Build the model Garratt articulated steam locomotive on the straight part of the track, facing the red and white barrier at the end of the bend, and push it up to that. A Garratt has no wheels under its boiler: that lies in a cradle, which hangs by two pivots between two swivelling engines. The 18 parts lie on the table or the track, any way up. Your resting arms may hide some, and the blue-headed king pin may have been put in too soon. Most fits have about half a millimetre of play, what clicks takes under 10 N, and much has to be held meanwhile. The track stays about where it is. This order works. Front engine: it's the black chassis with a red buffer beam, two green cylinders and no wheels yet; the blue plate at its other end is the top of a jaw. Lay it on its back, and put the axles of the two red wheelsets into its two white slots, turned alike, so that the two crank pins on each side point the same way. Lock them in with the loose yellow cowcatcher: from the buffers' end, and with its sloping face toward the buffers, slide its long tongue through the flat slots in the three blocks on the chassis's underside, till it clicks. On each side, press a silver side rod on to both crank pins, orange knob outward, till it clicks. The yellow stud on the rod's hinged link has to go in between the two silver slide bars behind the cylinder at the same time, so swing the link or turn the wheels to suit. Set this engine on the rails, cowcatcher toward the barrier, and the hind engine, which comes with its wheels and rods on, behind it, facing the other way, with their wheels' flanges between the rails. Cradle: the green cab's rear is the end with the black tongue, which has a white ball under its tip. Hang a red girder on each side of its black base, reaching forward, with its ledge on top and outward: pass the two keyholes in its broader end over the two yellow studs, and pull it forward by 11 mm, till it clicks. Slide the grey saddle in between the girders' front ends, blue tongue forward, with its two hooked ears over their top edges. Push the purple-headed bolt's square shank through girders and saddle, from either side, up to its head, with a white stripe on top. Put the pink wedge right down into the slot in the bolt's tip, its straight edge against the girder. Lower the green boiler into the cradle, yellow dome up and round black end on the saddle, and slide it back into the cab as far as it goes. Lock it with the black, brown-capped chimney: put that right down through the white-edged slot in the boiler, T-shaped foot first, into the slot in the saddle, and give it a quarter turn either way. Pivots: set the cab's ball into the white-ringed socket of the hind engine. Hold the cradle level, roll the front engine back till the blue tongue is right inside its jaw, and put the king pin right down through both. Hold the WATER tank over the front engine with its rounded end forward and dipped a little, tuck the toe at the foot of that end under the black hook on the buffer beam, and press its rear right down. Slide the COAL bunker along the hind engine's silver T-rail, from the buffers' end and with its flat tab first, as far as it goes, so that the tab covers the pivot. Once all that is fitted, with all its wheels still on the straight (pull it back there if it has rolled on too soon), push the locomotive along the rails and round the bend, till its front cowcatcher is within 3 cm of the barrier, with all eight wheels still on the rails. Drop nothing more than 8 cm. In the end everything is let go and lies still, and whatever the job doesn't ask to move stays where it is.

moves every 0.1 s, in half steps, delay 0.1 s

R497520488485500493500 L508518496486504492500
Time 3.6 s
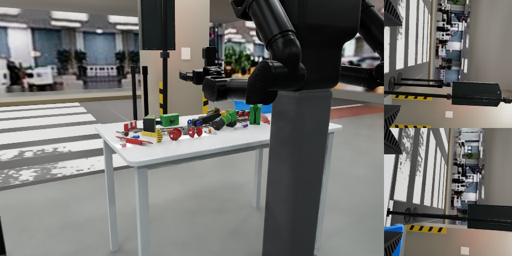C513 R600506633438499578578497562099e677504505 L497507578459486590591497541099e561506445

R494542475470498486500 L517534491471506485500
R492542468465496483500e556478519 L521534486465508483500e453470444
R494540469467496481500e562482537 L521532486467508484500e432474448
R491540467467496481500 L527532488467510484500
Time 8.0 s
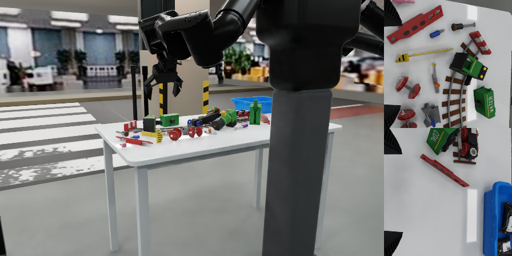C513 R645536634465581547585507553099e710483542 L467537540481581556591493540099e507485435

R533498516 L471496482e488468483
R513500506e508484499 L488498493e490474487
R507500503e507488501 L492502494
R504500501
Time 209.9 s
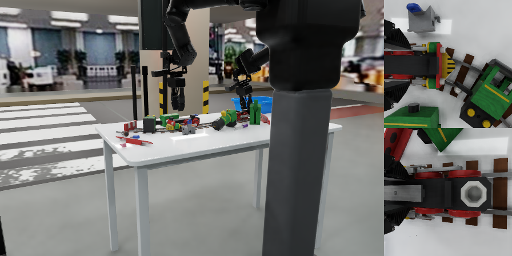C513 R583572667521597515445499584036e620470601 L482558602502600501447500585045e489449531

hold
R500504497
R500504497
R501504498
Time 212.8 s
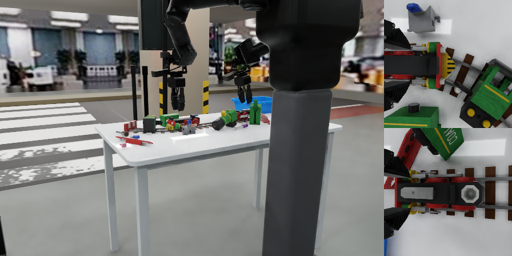C513 R580558664521597514445499584045e627461606 L482558602502600501447500585045e489449531

hold
R485468480496498505523
R470436458493496509523
R441446430489490517517
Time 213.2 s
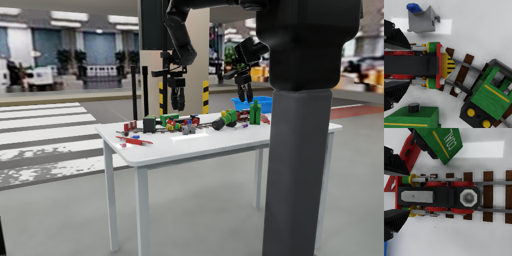C513 R578552661518598512445500584061e629459607 L482558602502600501447500585045e489449531

R425476404485486522507
R423496392483486522500
R426498394482486519500
R427500396482486519500
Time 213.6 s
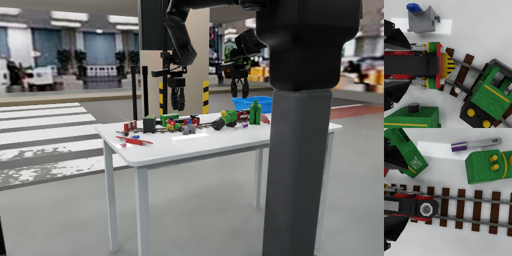C513 R565549643505600503438501579067e634456609 L482558602502600501447500585045e489449531

R426500397483488522500
R429504397483488522500
R432510399484488520500e491516495
R446542421488490516500e483528489
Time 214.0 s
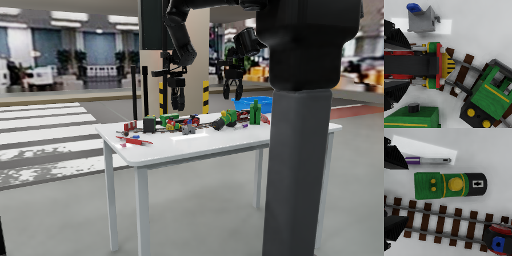C513 R551550623490599491432500573067e634460608 L482558602502600501447500585045e489449531

R461572443491492511500
R487556472495498503500
R498518493
R495498503
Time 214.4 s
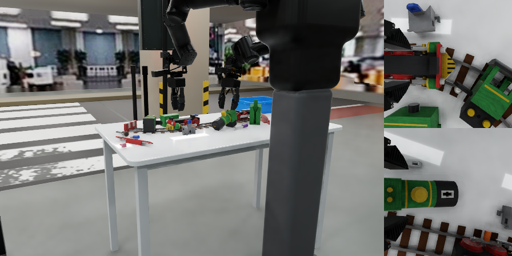C513 R545560613485598484429500570067e631466606 L482558602502600501447500585045e489449531

R496498502
R496498502
R496498502
R496498502
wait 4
R495524496
R491544493
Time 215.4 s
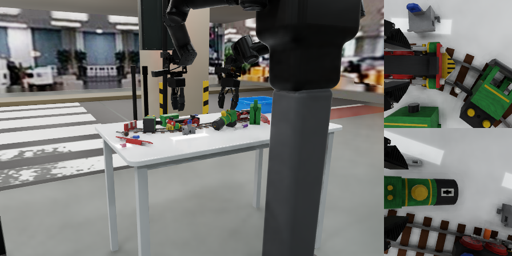C513 R543560614484598486429499570067e630467605 L482558602502600501447500585045e489449531

R497544488
R500538490
R499534494
R501528493
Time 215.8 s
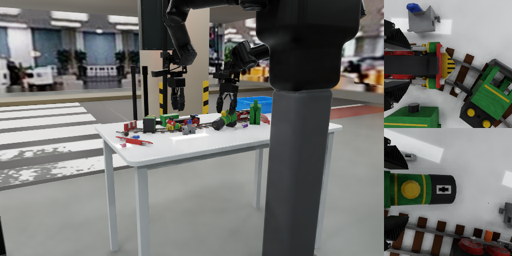C513 R542567612484598485429499570067e628470604 L482558602502600501447500585045e489449531

R502524494
R499522494
R502522494
R504516495
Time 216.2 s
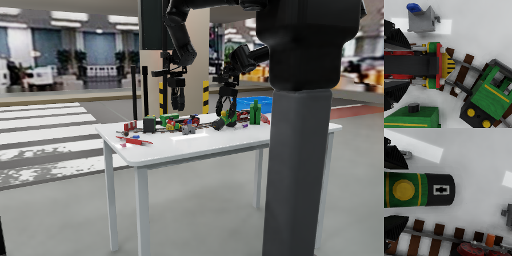C513 R542571611484598485429499570067e626472602 L482558602502600501447500585045e489449531

R504516495
R499516494
R501518493
R502516494
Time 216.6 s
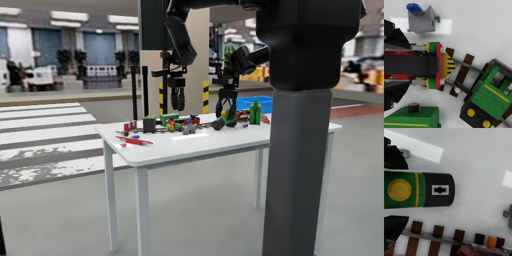C513 R541573611484598485429499570067e625473601 L482558602502600501447500585045e489449531

R504512495
R502506497
R502504497
R502504497
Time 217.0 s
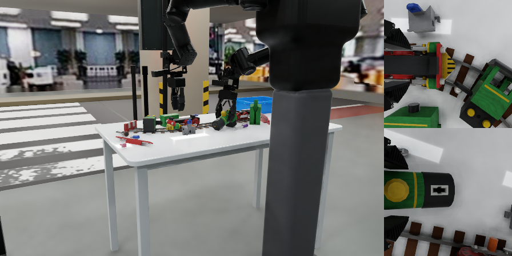C513 R541575611484598485429499570067e624474601 L482558602502600501447500585045e489449531

R502504497
R502504497
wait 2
R500500500500500500460
R500500500500500500460
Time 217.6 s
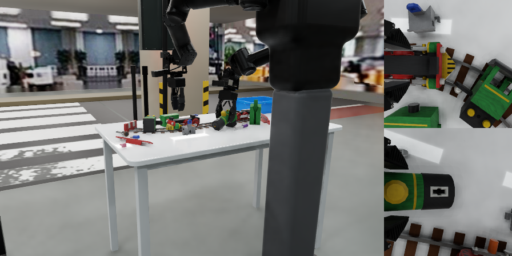C513 R542575610485598485429500570064e624474601 L482558602502600501447500585045e489449531

R500500500500500500460
R500500500500500500460
R500500500500500500460
R500500500500500500460
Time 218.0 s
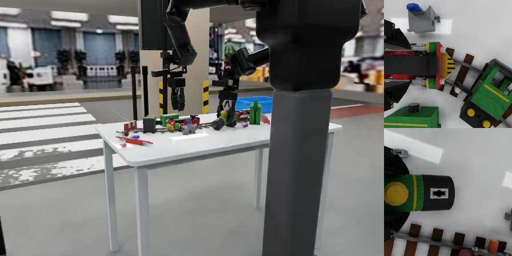C513 R542575610485598485429500570050e625474601 L482558602502600501447500585045e489449531

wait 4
R502468501
R504438501
R513406506502498501490
R524392509500496503490
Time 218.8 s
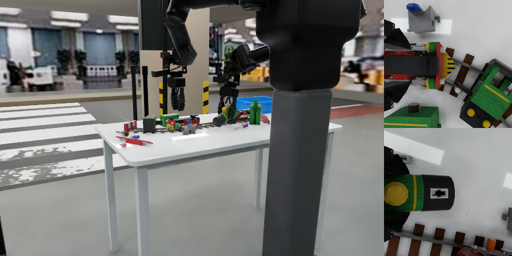C513 R544568610486598485429500570050e628470603 L482558602502600501447500585045e489449531

R535384510500494503490
R539382508502492501490
R541380507502492501490
R541380510500492503490
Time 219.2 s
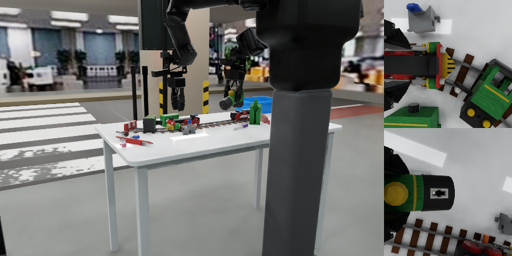C513 R552546612486598484426501567050e639458609 L482558602502600501447500585045e489449531

R544382512500492503490
R547386512502492501490e559424506
R566416514503490502490e575438499
R588446522503486502490
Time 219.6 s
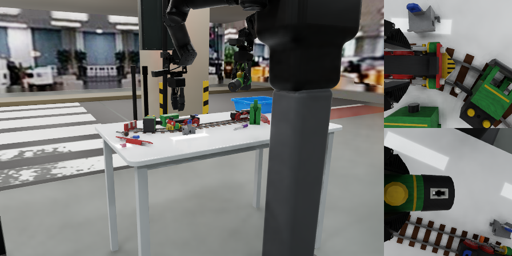C513 R564522615486598484422499562050e655445611 L482558602502600501447500585045e489449531

R611480522500486500490
R613492522500484500490
R618498523500484500490
R618496523500486500490
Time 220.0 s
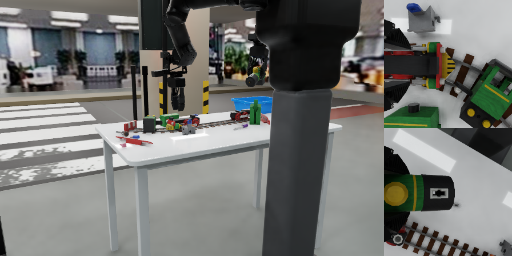C513 R588521619488598482415499552050e674442606 L482558602502600501447500585045e489449531

R602516520500488500490
R587536516500488500490
R568568511498492499490
R554592513497496500490
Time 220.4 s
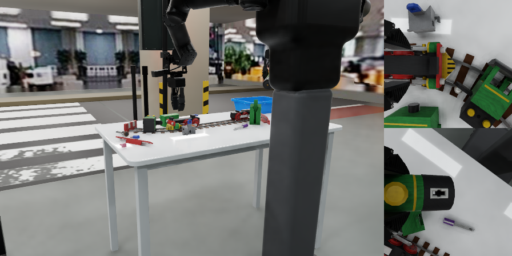C513 R604526623490598482411499545050e687443600 L482558602502600501447500585045e489449531

R548602508497496500490
R551604510498496499490e497516500
R548602508e491516505
R549602509500496497490
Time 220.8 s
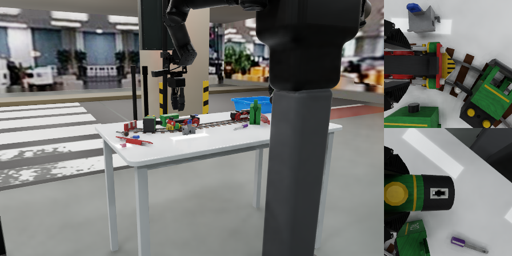C513 R615549625490598481409499541050e687449600 L482558602502600501447500585045e489449531

R547602509498494499490
R548604508498494499490
R531560507
R514518501
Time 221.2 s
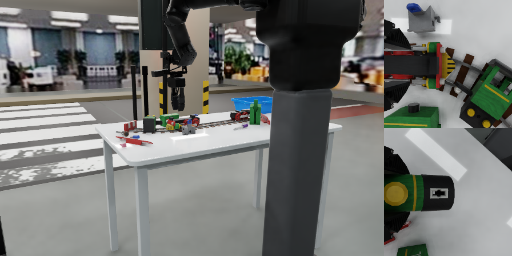C513 R624568626492598480407500538050e684453601 L482558602502600501447500585045e489449531

R496496502
R495496503
R495496503
R496496502
R499498502
R499498502
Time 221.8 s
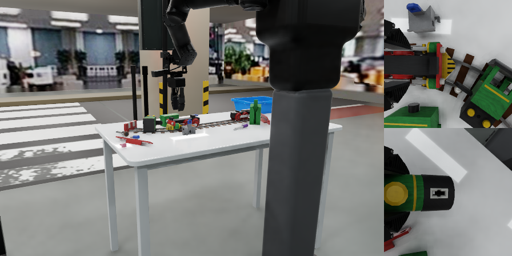C513 R623568626491598480407500538050e683454601 L482558602502600501447500585045e489449531

hold
R499510502
R499520502
R501526498
R504524495
R505518497
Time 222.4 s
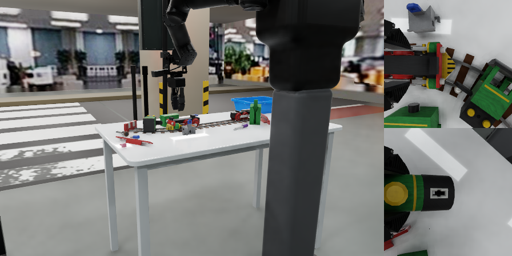C513 R622571627491598480408499538050e682455602 L482558602502600501447500585045e489449531

R505516497498498499490
R504518498
R504514498
R504512498
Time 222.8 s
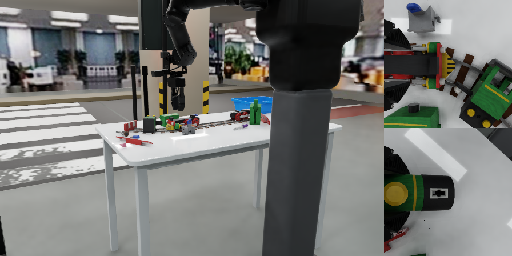C513 R623573627491598480407499537050e680457602 L482558602502600501447500585045e489449531

R504512498
R504510495
R505506497
R504504498
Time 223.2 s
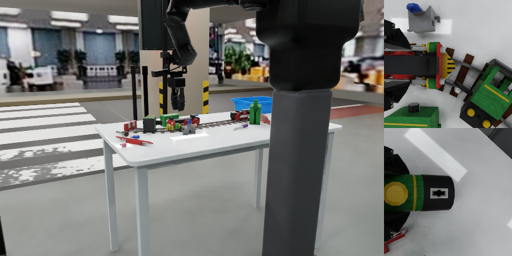C513 R623575627491598480407499537050e679457602 L482558602502600501447500585045e489449531

R504504498
R502504497
R502504497
hold
R501502498498500499514
R501502498498500499514
R501502498500500500512
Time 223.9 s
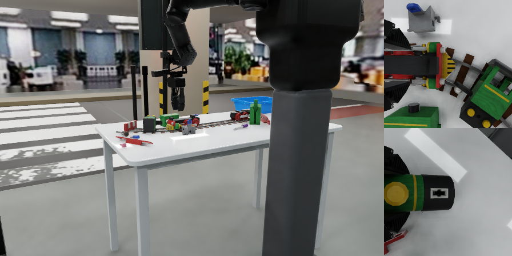C513 R623575627491597479407500537057e679458603 L482558602502600501447500585045e489449531

R503500500500500500506
hold
hold
hold
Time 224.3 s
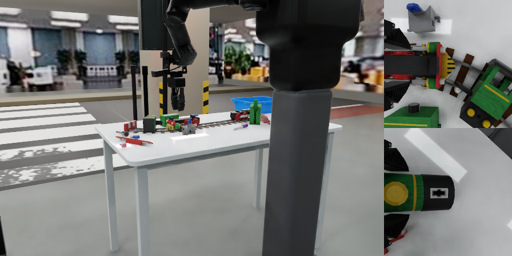C513 R623575626491597479407500537062e680457602 L482558602502600501447500585045e489449531

hold
R502468507
R506434515
R498422522
R495430519
R495460509
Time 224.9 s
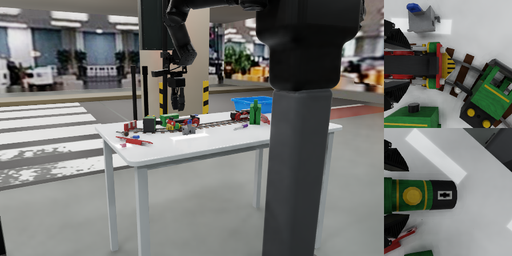C513 R625563629492597479407501537062e684453601 L482558602502600501447500585045e489449531

R493484505
R496496499
R496498502
R498498503
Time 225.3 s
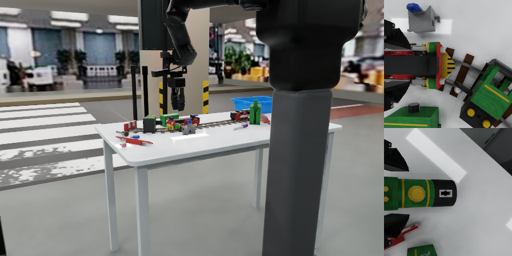C513 R624561629492597479407500537062e685452601 L482558602502600501447500585045e488449530

R498498503
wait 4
L484500495510488498510
L469500488519474495510
L459500480523468493518
L468502482522470492514
L470500483522470492510
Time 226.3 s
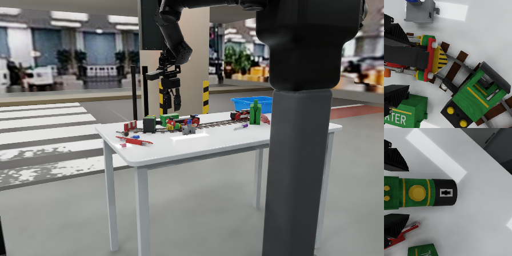C513 R624561630492597479407500537062e685452601 L475558600504599516432491573058e482449521

L470500483523470493505
L468502482522470492500
L471502482520472491500
L471500485522474489500
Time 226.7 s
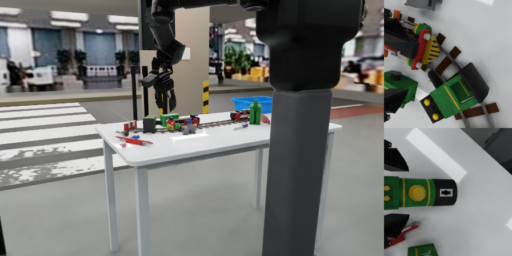C513 R624561630492597479407500537062e685452601 L467558597503594533417484554066e476452508

L468500485520474488500
L467502484521474486500
L468500485521474486500
L467502481520474485500
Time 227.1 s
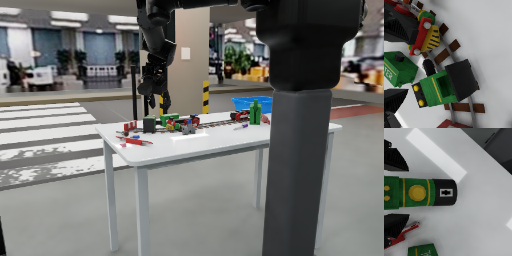C513 R624561630492597479407500537062e685452601 L460557594503587548407485534066e473454496

L468502485522476485500
L479504488512486492500
L480506487508488493500
L483498496513486490500
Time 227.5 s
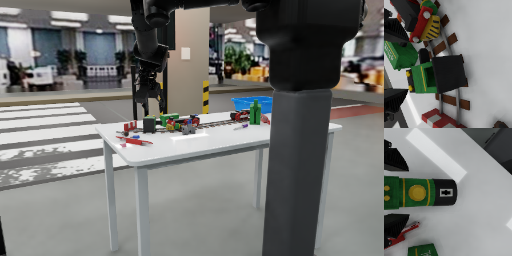C513 R624561630491597479407500537062e685452601 L455557592503580560402490518066e472457487

L474502487512484492500
L485504490507492495500
L491502495505494497500
L488500496507492495500
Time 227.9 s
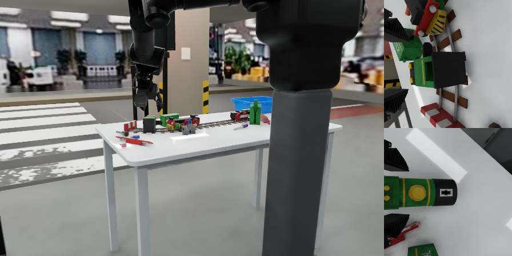C513 R624561630491597479407500537062e685452601 L452557590502576565401494510066e472458484

L485502490508490493500
L485502490508490493500
L486504492507490495500
L490502497505494497500
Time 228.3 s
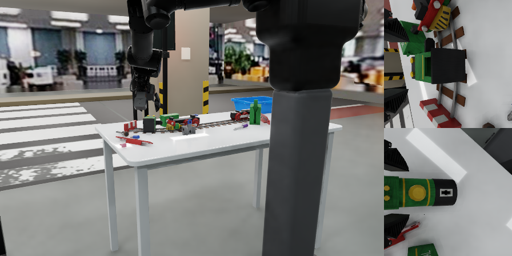C513 R624561630491597479407500537062e685452601 L449557589501572569400498504066e473458482

L495502496
hold
hold
hold
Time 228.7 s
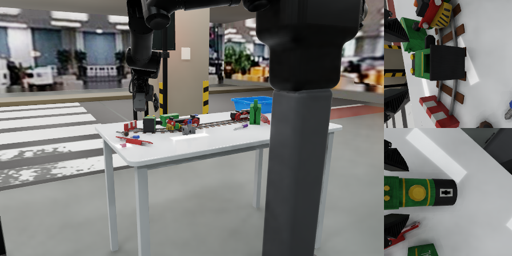C513 R624561630491597479407500537062e685452601 L448557589500571570400499502066e473459482

hold
L501520518
L502536532
L507532529
L501526518
L498524519498498499500
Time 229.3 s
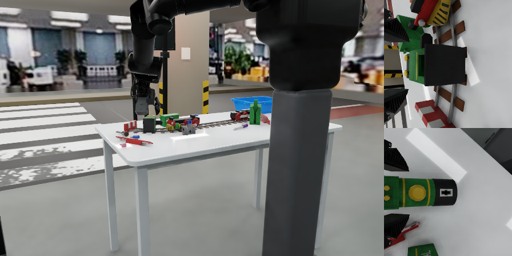C513 R624561630491597479407500537062e685452601 L448562594500571571400499502066e474463487

L503518515
L500514513
L498514512
L503514512
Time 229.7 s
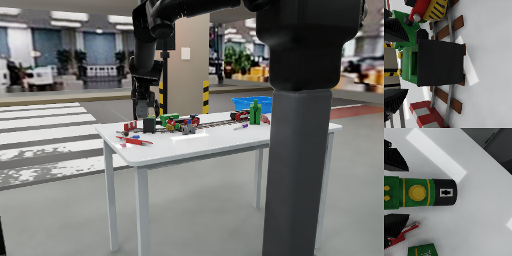C513 R624561630491597479407500537062e685452601 L448565597500571570400499501066e475465491

L501508508
L501508508
L501510511
L501512511
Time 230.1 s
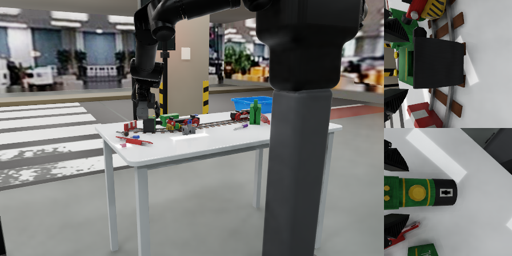C513 R624561630491597479407500537062e685452601 L449568599500571570400499501066e476467494

L501510508
L500504503
hold
hold
